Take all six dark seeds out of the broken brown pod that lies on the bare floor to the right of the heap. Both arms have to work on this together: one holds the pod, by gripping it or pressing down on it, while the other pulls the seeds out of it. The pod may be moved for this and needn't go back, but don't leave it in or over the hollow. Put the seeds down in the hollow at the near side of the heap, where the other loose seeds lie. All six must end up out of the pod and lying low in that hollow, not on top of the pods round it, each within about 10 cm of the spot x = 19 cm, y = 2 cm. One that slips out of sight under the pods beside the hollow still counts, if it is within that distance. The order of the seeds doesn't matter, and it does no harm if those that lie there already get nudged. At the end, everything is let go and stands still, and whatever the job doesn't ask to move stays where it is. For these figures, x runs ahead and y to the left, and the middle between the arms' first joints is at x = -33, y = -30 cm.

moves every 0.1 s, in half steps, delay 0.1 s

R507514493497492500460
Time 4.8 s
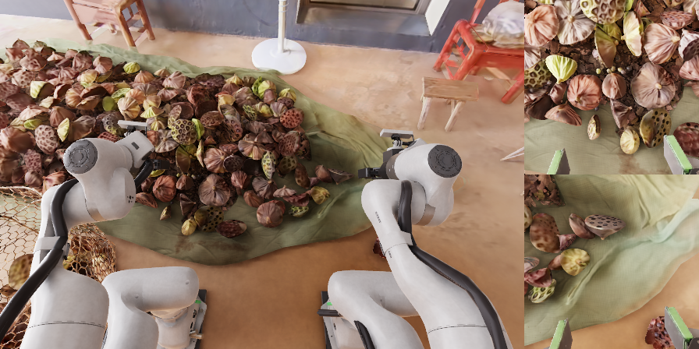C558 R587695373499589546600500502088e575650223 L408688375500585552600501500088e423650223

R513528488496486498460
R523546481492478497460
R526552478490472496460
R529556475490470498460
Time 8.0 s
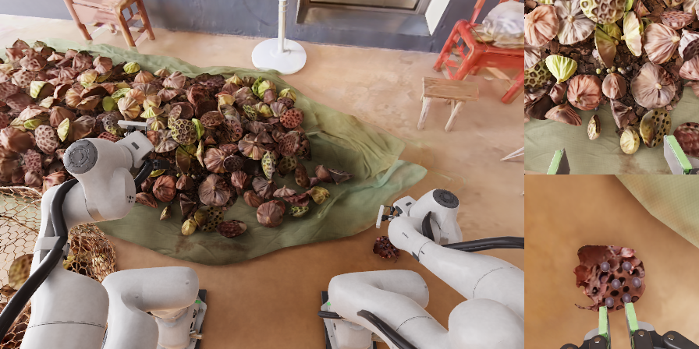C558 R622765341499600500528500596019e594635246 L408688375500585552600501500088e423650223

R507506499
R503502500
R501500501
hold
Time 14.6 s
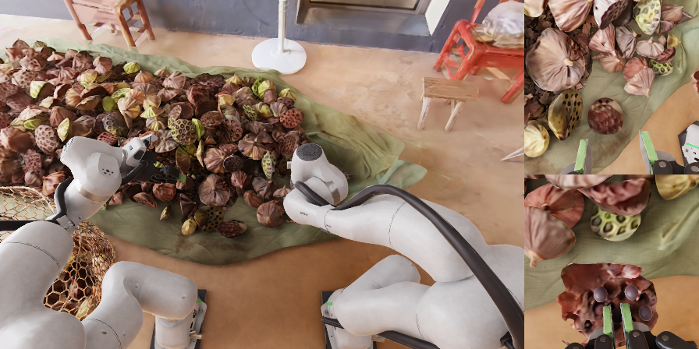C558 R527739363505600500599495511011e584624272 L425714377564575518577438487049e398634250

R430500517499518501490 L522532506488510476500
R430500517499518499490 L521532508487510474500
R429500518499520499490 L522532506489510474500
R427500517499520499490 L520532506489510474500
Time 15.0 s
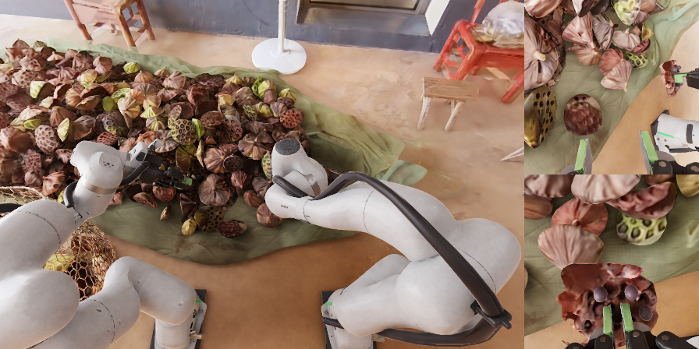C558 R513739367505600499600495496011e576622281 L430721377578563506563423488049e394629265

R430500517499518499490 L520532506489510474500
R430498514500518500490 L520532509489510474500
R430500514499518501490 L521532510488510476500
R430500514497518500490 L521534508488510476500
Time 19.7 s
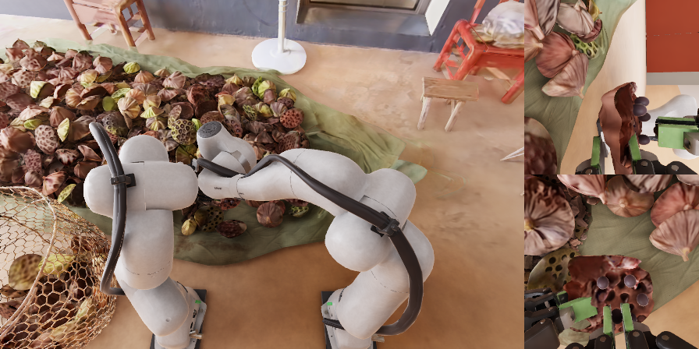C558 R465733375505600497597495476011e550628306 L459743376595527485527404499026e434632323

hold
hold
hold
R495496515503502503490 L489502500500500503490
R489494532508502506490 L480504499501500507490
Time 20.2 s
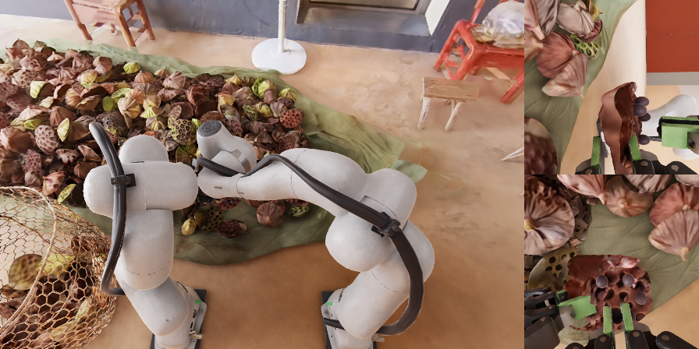C558 R464732376504600498597495476011e550628306 L458743376595528486528404499025e433632323

R475498549515502507490 L463506499504502513490
R465506556518502508490 L456504500504504516490
R452514551518502510490 L449504502505504517490
R447518545518502510490 L448506500505504517490
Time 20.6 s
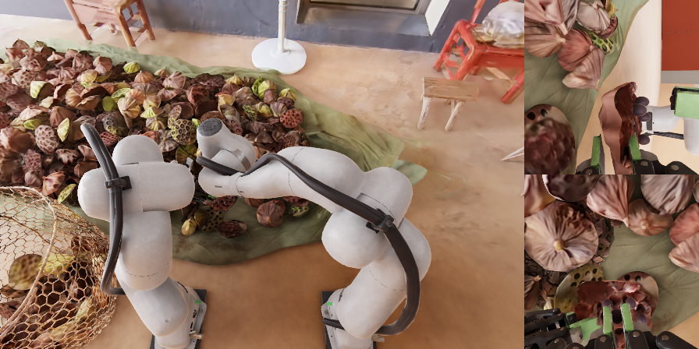C558 R458733387497600509597505475011e548630308 L449745377591538485538408496025e432631321

R444522537518504510490 L450508500505504517490
R441524537520504509490 L450506500504504516490
R444524540520502509490 L450506500504504518490e472488479
R444522540518504510490 L450506500504504518490e469486477
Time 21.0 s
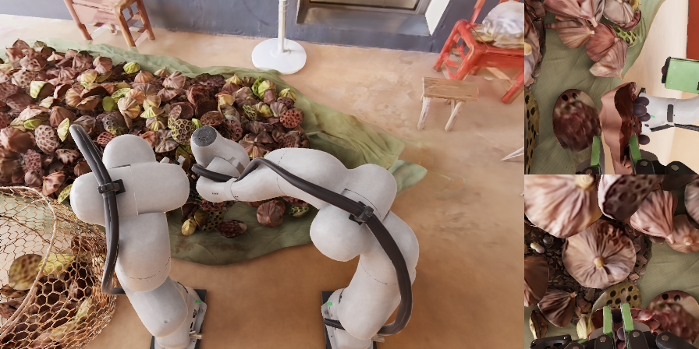C558 R446737394490597523595516474011e542634312 L438747378585550484550414492025e429629318

R444522540518504510490 L449504502505504517490
R444522540520502509490 L448506500504504516490
R444526537520502509490 L450508500504504516490
R445526538518504510490 L452508502505504517490
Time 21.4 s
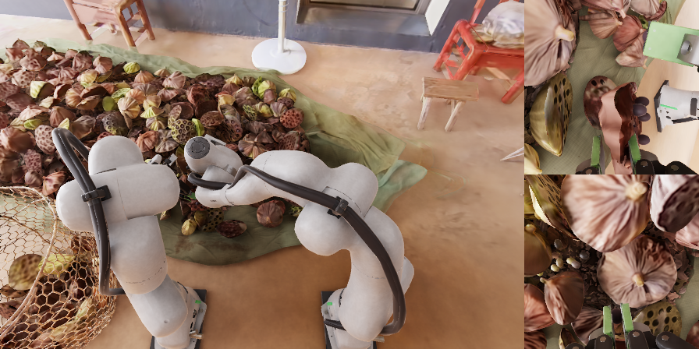C558 R434742402483592535593526475011e536639316 L426749378578561484560421488025e425628315

R468516525511502506490 L472504499504502510490e482492484
R474518522510502504490 L477502499503502509490e479492484
R474516525511502506490 L472506499503502511490
R468526525513502507490 L467506501503502511490
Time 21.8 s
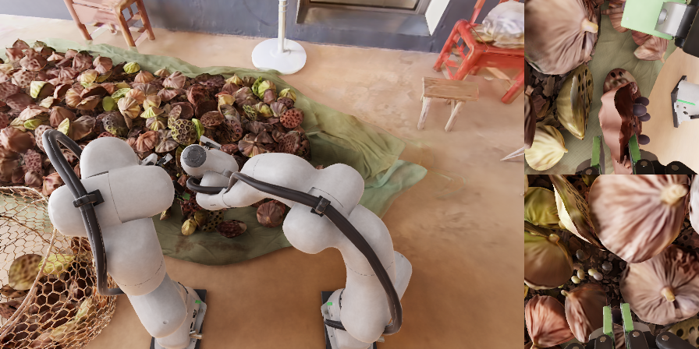C558 R428746407480588543591533476011e530643318 L419750379571568485567427485025e423627313

R480518514507500504490 L484500501
R487508512507500502490 L487502501501502504490
R487506512507502502490 L486504500
R484516512507502504490 L483504500503502506490
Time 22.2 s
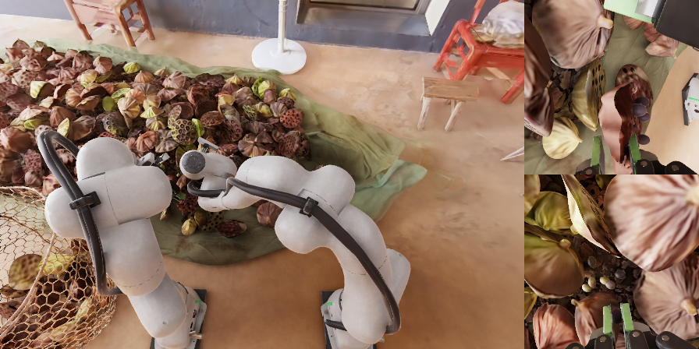C558 R425749410478585547591536477011e526647319 L416750379569571485569429484025e422627312

R486516511506500503490 L484502498e489496491
R491508511506500503490 L489500500501502504490
R488506508 L490502498
R487510507506500503490 L490502501501502504490
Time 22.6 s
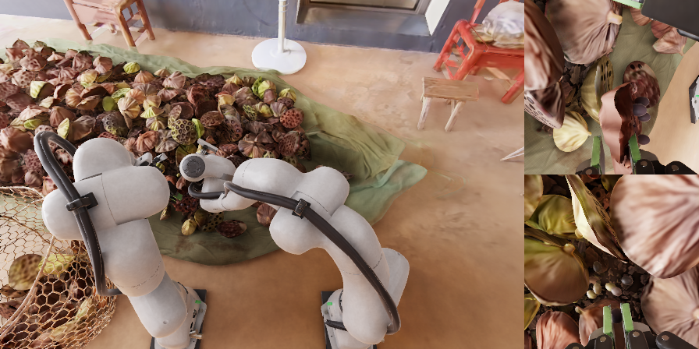C558 R423751411476584550590538478011e524649320 L413750379567573485571432483025e422626312

R488512511 L490502501
R491506505 L494502500
R496500501
Le494498494
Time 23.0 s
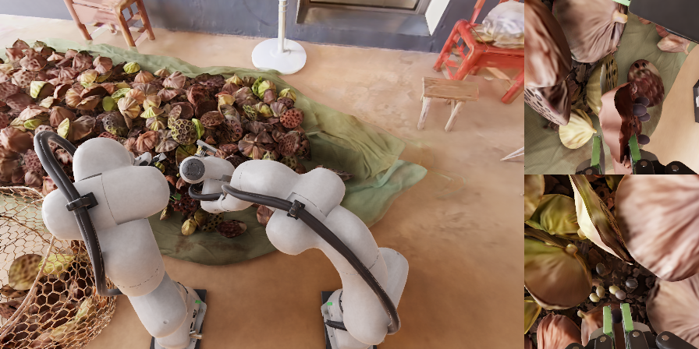C558 R422753413476582551589540479011e522651320 L412751379566574485572433482025e422626312

Le493498493
hold
hold
R496512504 Le490496490
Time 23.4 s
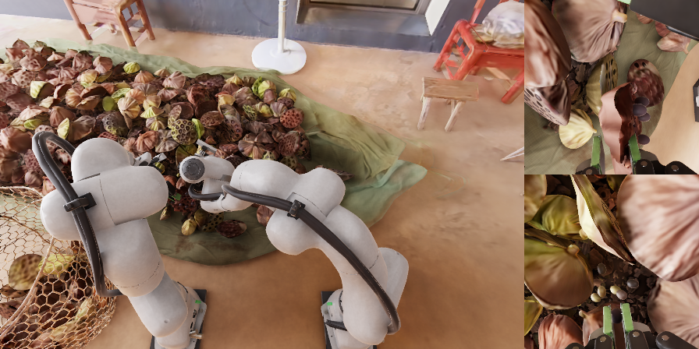C558 R422753413476582551589540479011e522651320 L412751379566574485572432482025e421626312

R493524513 Le490496490
R487536524
R485536528
R488530525
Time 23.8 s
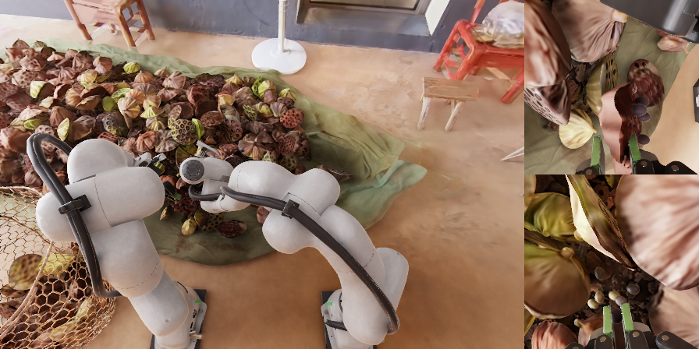C558 R421759416476582551589539478011e520655322 L412751379566574485571432482025e420626311

R493516513
R494512511
R495512513
R494516514
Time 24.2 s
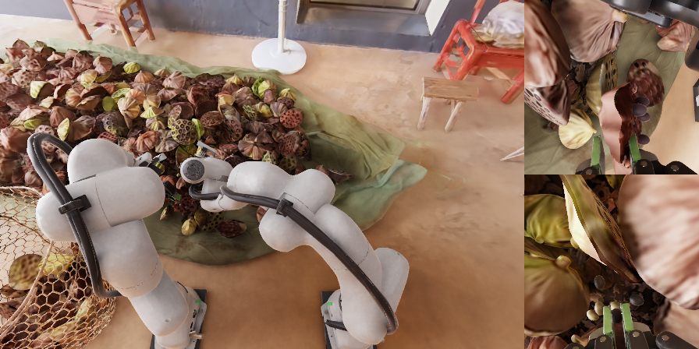C558 R420762419476582552589539478011e518659324 L412751379566574485572433482025e420626311

R494516511
R494512508
R496512510
R494512508
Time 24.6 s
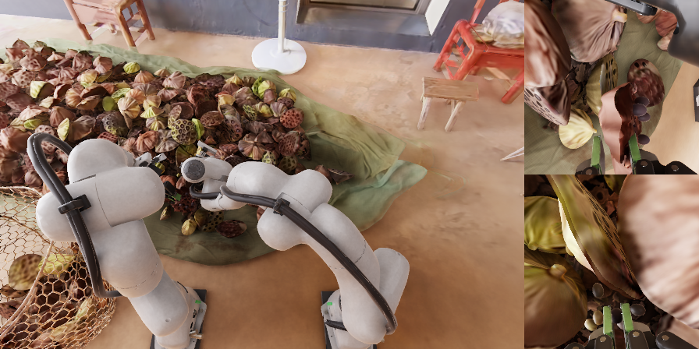C558 R420765421476582552589539478011e517661326 L412751379566574485572433482025e420626311

R494510508
R496504504
R496502501
hold
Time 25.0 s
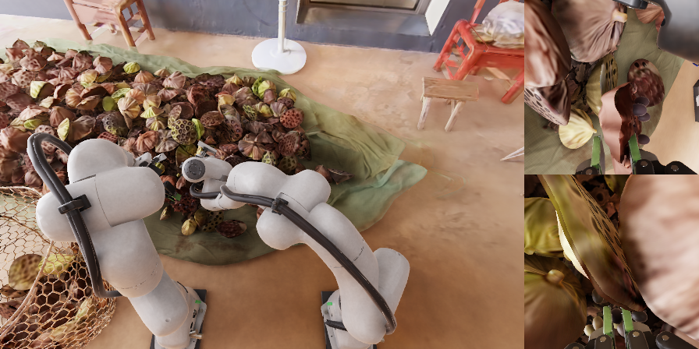C558 R419766422476582552589539478011e517663327 L412751379566574485572433482025e419626311

hold
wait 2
R499502501500500500514 Le493498493
R499500501500500500508 Le493498493
R500492494500500500508
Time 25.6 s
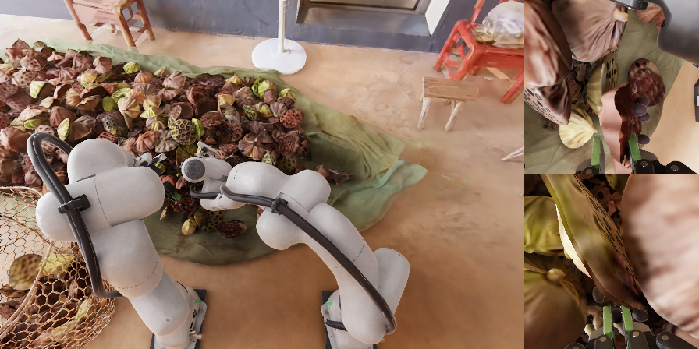C558 R419766422476582551589539479020e517662326 L412751379566574485572433482025e419626311

R502486490
R506472478
R511462468
R514454456496506504500
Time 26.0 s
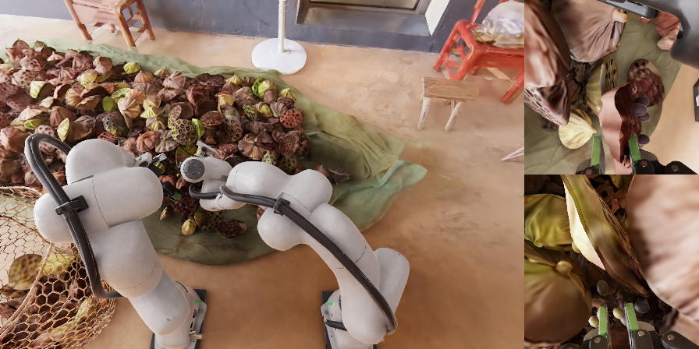C558 R419761418475582551589540479019e519658324 L412751379566574485572433482025e419626311

R518452452490510507500
R520458451481516512500
R520460451476520515500
R520466451476518515500
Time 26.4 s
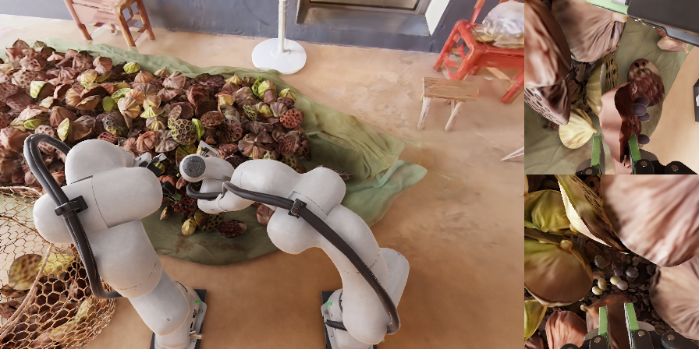C558 R422751408473586544582545464019e525649320 L412751379566574485572433482025e418626311

R518470450476518515500
R514476445476520515500
R513482444476520515500
R509490439477520516500
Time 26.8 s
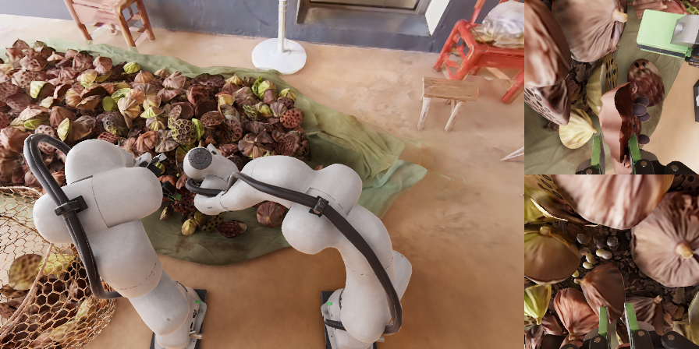C558 R424746398468589533570545444019e532642317 L412751379566574485572433482025e418626311

R509496439476520518500
R504502435476520518500
R503504436477518516500
R502502462487510510500
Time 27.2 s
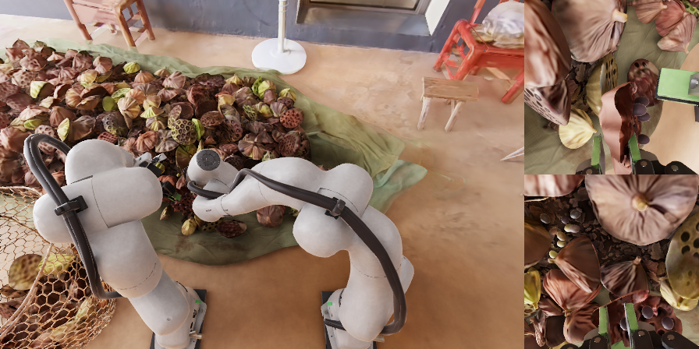C558 R424745385461589522554542427019e536638315 L412751379566574485572433482025e418626311

R504504466488510508500
R504504466484514510500
R503504456486512511500
R503500477494506506500
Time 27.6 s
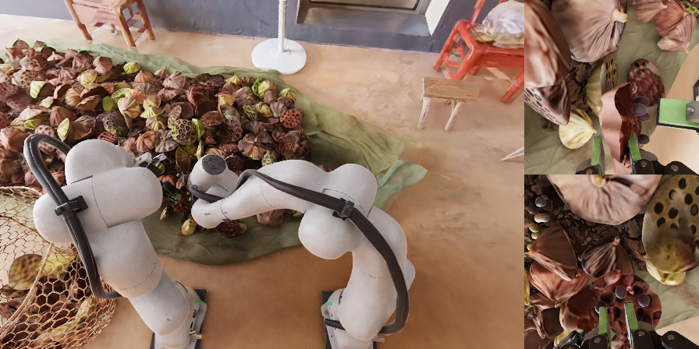C558 R424746378456588517545538419019e538636314 L412751379566574485572433482025e418626311

R503502483494504503500
R501504480493506504500
R502504476491506505500
R505502482494506506500
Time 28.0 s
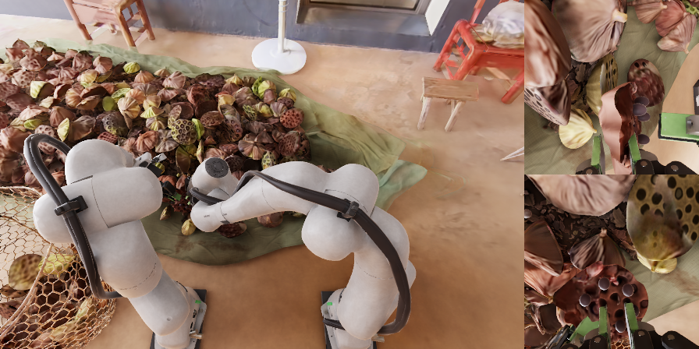C558 R424747374454588514540535415019e539635313 L412751379566574485572433482025e418626311

R505500485494504503500
R502500484494504503500
R503502483494504503500
R505502487496504504500
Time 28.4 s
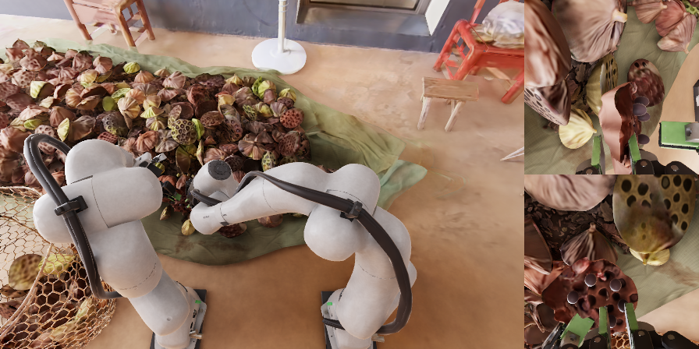C558 R424747371452587512537532413019e539635313 L412751379566574485572433482025e418626311

R504500493
R503500497
hold
hold
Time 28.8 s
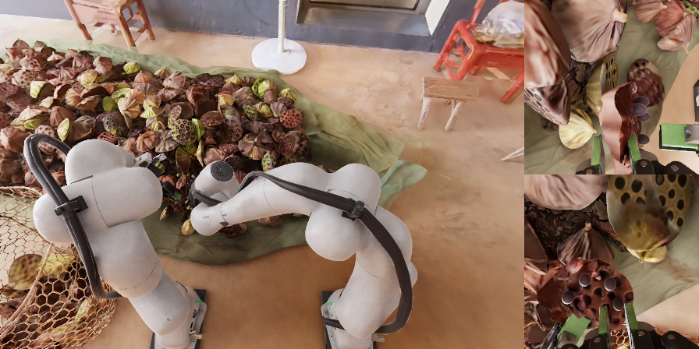C558 R424747370451586512535532412019e540635313 L412751379566574485572433482025e418626310

hold
hold
R494508500503502497500 Le493498493
R490516501504502496500 Le493498493
R484524504
